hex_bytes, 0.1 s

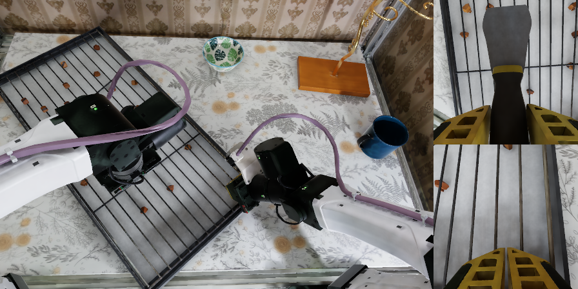R 86 680 263, -52 78 34, 71 18 68, 0. L -129 558 243, -14 95 28, 76 -8 65, 30. Camera 727, 6 88 48, 100 -7 0

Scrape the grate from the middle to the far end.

800800800800800800FFF7FE802804800800800FFF
